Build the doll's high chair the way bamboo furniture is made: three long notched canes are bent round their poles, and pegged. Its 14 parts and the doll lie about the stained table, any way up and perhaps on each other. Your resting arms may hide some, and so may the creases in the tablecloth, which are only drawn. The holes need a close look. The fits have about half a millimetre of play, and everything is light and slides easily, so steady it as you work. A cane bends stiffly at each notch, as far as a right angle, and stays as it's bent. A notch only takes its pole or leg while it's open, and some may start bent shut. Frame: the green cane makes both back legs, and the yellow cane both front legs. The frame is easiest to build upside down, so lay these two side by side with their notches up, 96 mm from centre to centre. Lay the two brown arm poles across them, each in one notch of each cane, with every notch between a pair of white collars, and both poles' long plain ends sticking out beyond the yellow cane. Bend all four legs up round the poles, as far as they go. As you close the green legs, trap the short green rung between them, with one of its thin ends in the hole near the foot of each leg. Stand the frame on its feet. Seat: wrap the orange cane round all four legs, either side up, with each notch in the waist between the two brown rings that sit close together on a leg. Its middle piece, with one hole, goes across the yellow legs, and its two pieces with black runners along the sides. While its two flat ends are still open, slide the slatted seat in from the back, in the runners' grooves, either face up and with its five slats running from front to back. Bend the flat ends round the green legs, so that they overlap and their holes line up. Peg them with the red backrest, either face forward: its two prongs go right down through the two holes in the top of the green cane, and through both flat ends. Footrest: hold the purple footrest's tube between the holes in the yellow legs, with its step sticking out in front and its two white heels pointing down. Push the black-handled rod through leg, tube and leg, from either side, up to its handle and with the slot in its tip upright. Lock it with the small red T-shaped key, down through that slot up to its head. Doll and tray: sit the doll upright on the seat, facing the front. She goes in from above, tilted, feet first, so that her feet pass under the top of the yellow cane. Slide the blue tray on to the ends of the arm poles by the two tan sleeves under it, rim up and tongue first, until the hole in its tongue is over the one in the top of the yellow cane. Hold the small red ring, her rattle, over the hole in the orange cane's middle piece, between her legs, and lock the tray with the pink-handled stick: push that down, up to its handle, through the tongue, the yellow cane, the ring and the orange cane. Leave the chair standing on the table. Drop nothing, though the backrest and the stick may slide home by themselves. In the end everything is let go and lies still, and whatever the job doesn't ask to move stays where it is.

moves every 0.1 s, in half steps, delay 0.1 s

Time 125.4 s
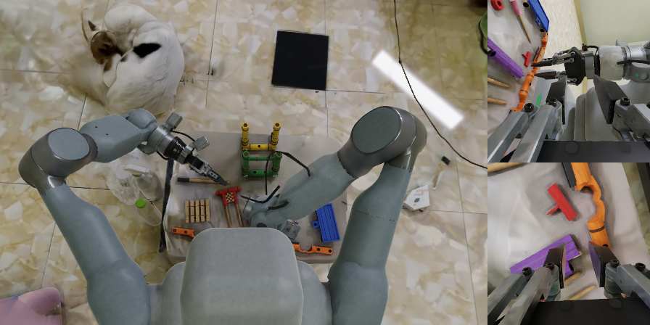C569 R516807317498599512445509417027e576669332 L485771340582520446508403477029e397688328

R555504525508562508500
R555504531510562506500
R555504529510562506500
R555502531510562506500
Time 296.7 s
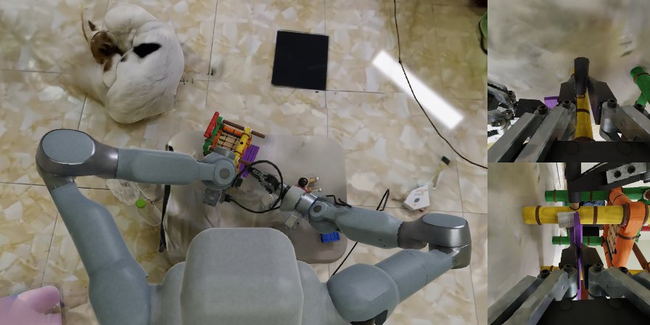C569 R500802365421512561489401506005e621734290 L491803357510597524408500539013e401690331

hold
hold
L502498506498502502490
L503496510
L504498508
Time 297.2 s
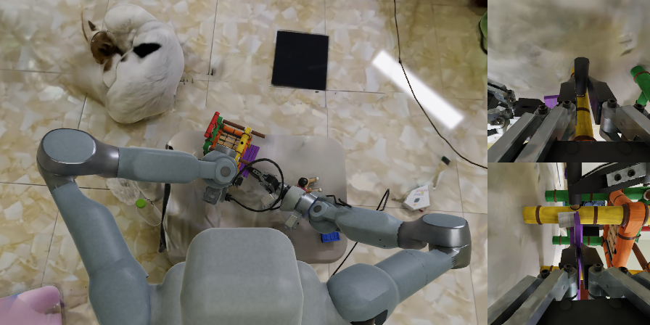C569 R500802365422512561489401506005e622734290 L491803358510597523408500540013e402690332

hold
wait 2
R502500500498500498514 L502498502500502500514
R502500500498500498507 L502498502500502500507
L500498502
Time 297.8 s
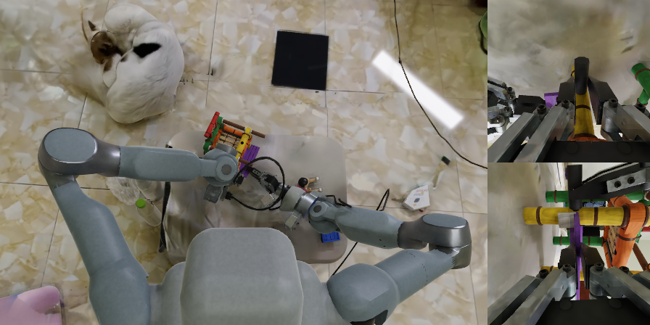C569 R499802365421513560489401507013e622734290 L491803358510597523408500540021e402690332

R504502504
R504502504
R504502502
R510500497 L498490498
R518500491 L496480496
R529494477 L495460490498498500500
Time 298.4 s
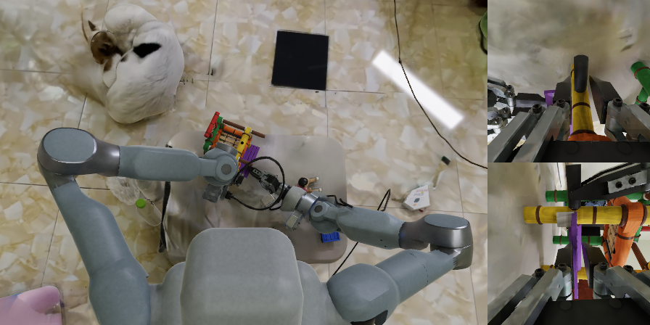C569 R501801365422513561489401507012e623732288 L491801358510597523409500540020e402688332

R540490468 L495444486
R535450476 L524464461482480503508
R523408487 L551492435462464506508
R536384498 L576516426464466506519
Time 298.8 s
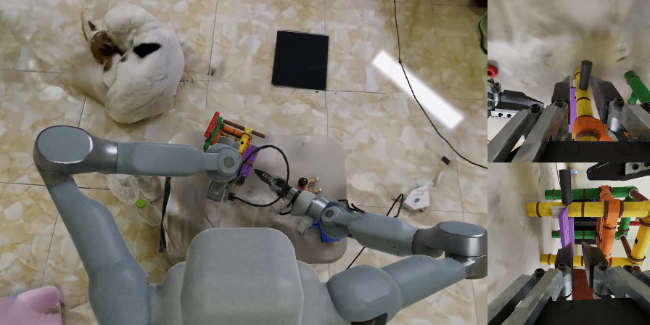C569 R509792360422515561488401508012e629724280 L495795348505600508404503527026e407687333

R558390501e536430422 L578532424472468505515e584548538
R592434503e530438417 L581544408474474505521e582562534
R612466502 L581544406474476505515
R626504502 L579542408472476503513
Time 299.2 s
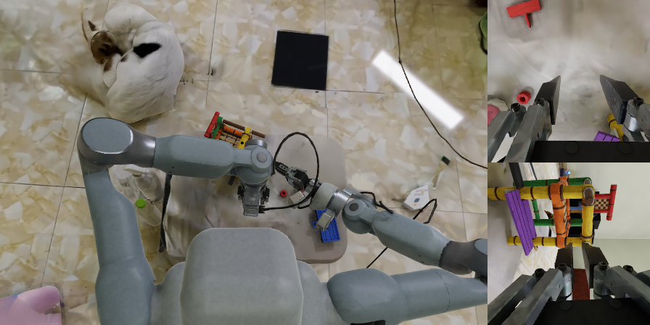C569 R525776359421513560490401507012e635711267 L511802330502599489400502505051e424695340

R630516507 L575540412474474503506
R628516506 L555530437480480503500
R624514504 L538518456486488503500
R592506505 L517508485494492502500
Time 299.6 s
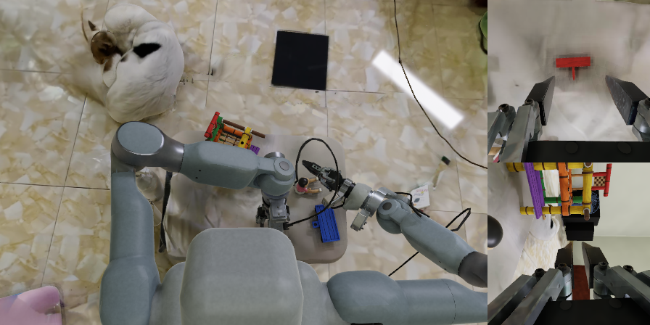C569 R549778360421512560490401507012e636704259 L523808317502597474400500490056e435704342

R562498505 L504502492
R526494503
R510498503
hold
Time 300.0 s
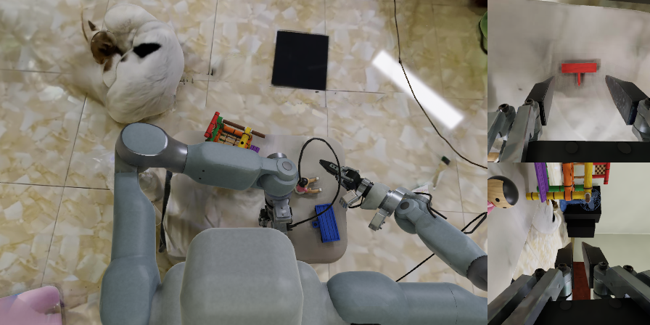C569 R557778360422513561489401507012e636702257 L523809316502596474401500490056e437706342

hold
L500514494
L500524492
L498526494
L498522496
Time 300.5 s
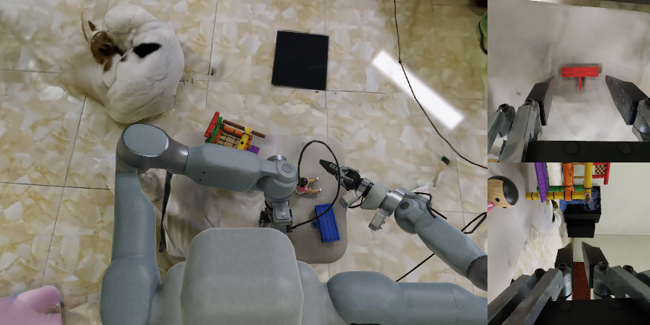C569 R557778360422513561489401507012e636702257 L524812315503596473401500490056e437707342

L498512500
L498512498e498522498
L500514498e498526498
L500516494
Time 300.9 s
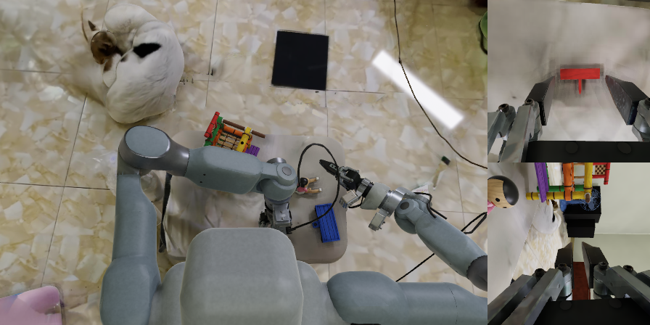C569 R557778360422513561489401507012e636702257 L523815314503596473401500490056e437710342

L500514498
L500512500
L498508500500500502479
L498504502500500502479
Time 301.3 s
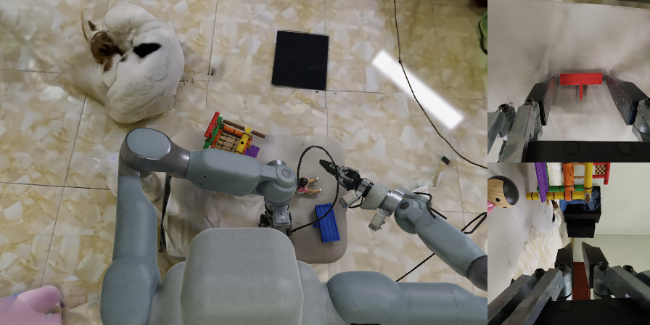C569 R557778360422513561489401507012e636702257 L524816313503596473401500489050e437712342

L498502502500500500485
L498502500500500500491
L498502500500500500491
L498502500500500500491
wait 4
L498492500
L498482500
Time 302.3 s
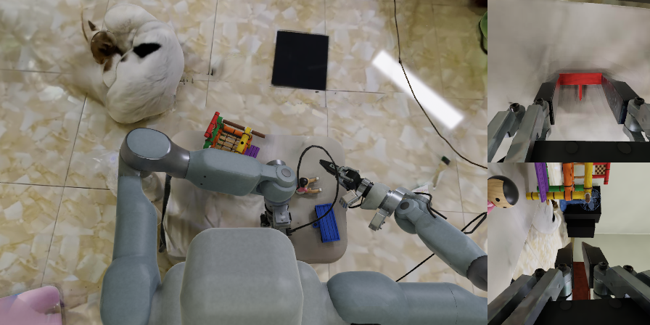C569 R557778360422513561489401507012e636702257 L523816313503596473401500489045e436712342

L498456508498494496490
L497438514496490492490
L488430537491472478490
L481428551486454465490
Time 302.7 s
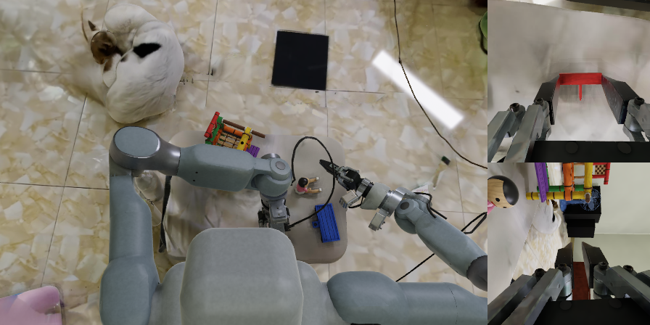C569 R557778360422513561489401507012e636702257 L523806316514594470402507479045e424710339

L471432563482448461490
L475432553480450459490e348532422
R498498502 L473432555482450459490e362536411
R496496502 L475430555482450459490
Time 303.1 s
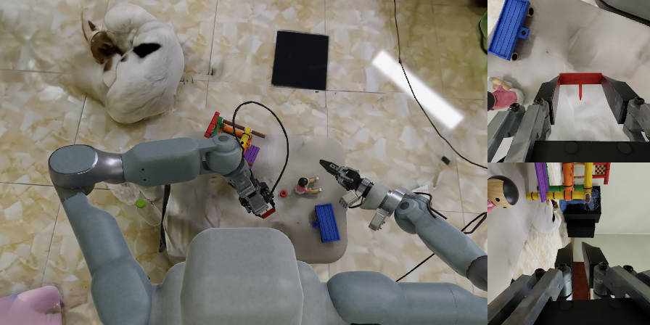C569 R557778360422513561488401507012e636702257 L516792329552580471424528442045e394713325

R490492501500500502500 L475430555482450461490
R484488501 L473432557482448461490
R454470504496500508500 L473432557482450459490
R426450504493500512500 L471434555480450461490
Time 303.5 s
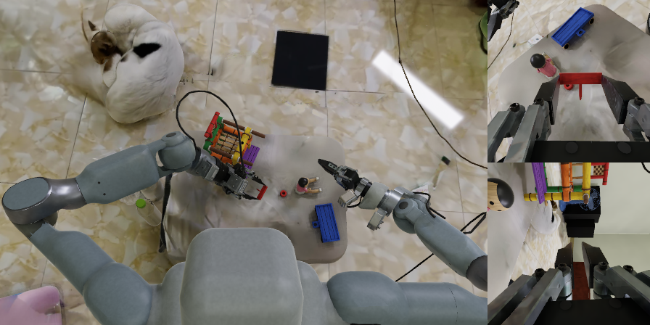C569 R553775361422513561490401509012e636702257 L511777342581557487461536415045e374717305

R402432503495498514500 L471434557480450461490
R396428503493498516500 L471434555482450461490e460512418
R390426500493498516506 L471434555482450461490e468510426
R390426500493498516506 L473432553482452461490
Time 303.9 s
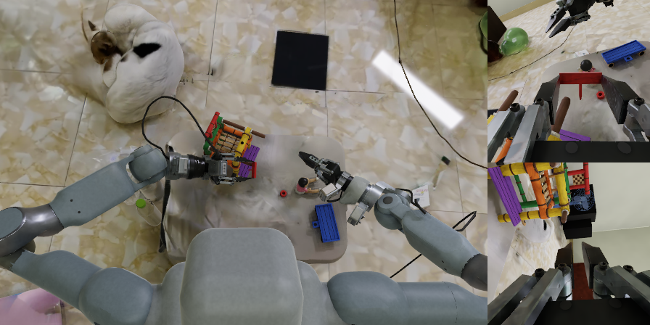C569 R534763362422509561500401514013e636703258 L505763355594531515507527404045e365718289

R390426500493496516508 L473434553482452461490
R390426498493496516505 L473434551482450461490
R396428499493498516500 L474438547482452461490
R400432497495496514500 L476436545484456461490
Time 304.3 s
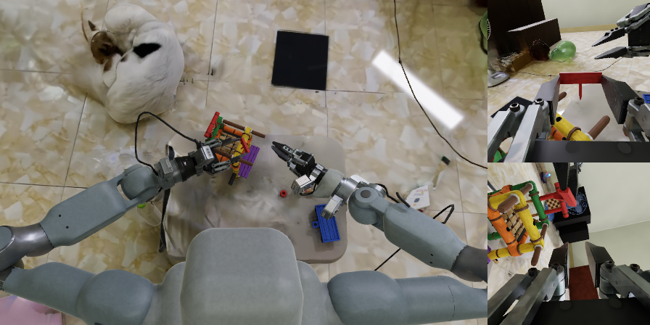C569 R514749364421504561510403520021e636708264 L498750367587508548548506412045e362718280

R426448496497496510500e492538532 L484454531487468473490
R452464496498498508500e493532518 L493468518491480484490
R478488497 L500482506497492490490
R488498495 L504492498
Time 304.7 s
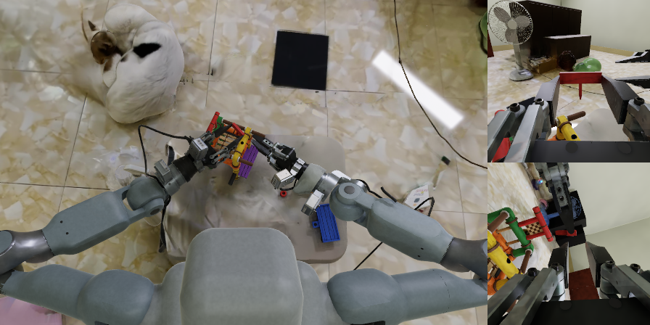C569 R503741364420501560515404522021e634713270 L495743372578500562562493422045e361719279

R496502498
R496502498
R498502498
R498502498
R498502498
R498502498
R498502498
R498502498
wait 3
R488500507
R481500513
R483500515
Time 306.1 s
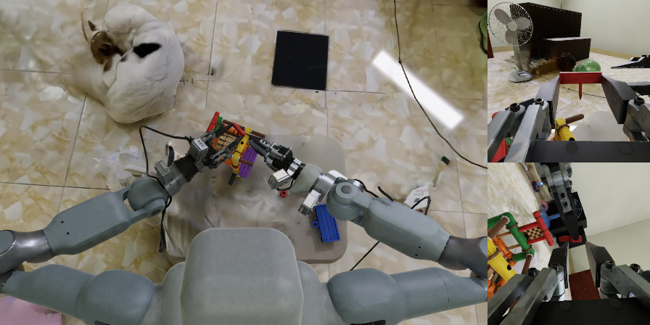C569 R501742364420501560515404523021e634714272 L495743372578499562562493422045e362719279

R487498515500500498500
R494498510
R495494512
R493498512
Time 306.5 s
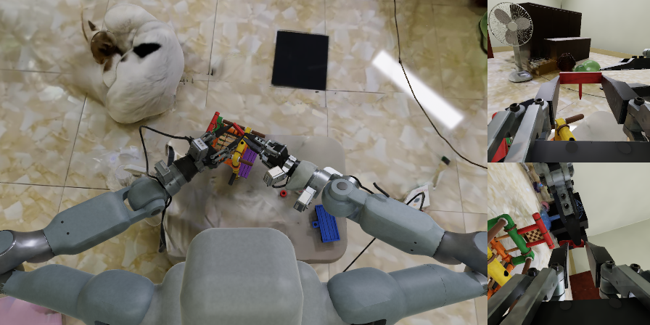C569 R499742366420502559515404524021e633717275 L495743372578499562562493422045e362719279

R491496512
R489498513
R493498512
R498498506502502500479
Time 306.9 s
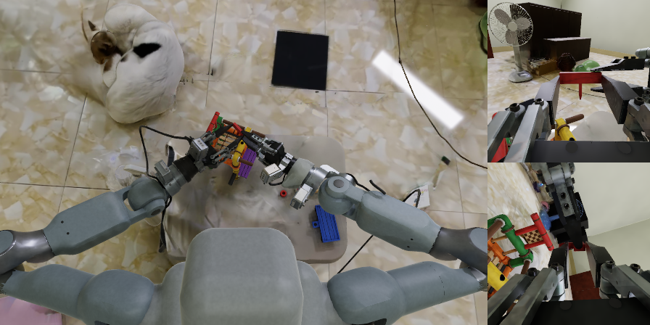C569 R496742368419502559515404523021e632718277 L495743372578499562562493422045e362719279

R502496504502502498479
R500500502500500498488
R502500500500500500489
R502500500500500500489
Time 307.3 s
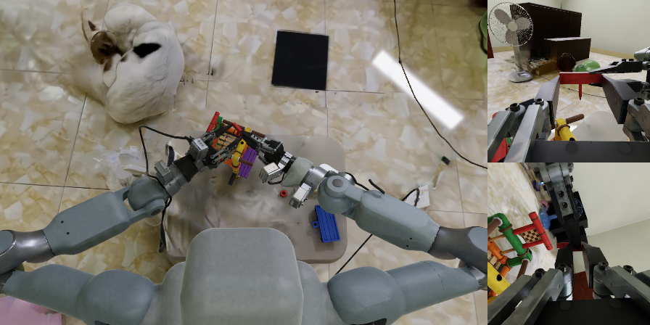C569 R496742368420502560515404523012e632718278 L495743372578499562562493422045e362719279

hold
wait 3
L500500500500500500514
L500500500500500500511
L500500500500500500508
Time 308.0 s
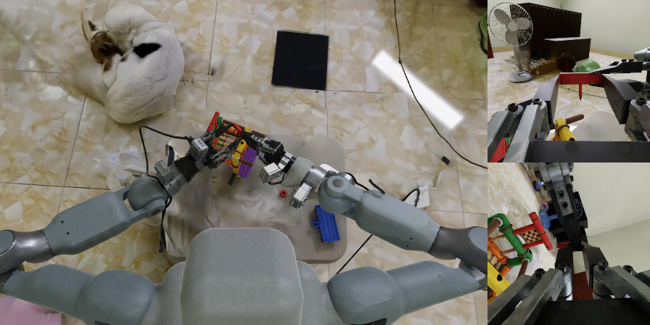C569 R497742368420502560514404523012e632718277 L496743372578499562562493422054e361719279

hold
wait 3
L492500494
L483500487
L465504472
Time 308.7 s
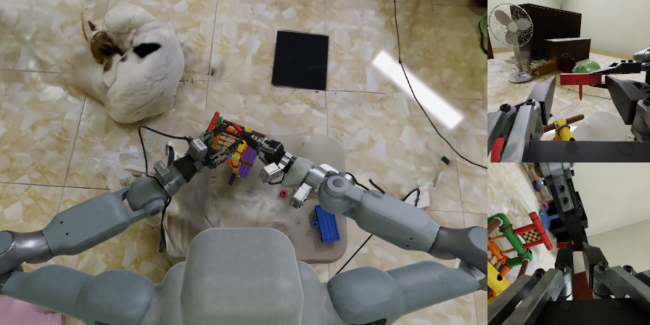C569 R497742368420502560514404523012e632718277 L494742371578499562562493422055e361717277

L454506460
R508514508504496498490 L471522483495508524500
R513528517506490498490 L494534508490516546500
R548538542508480496490 L504518534493518556500
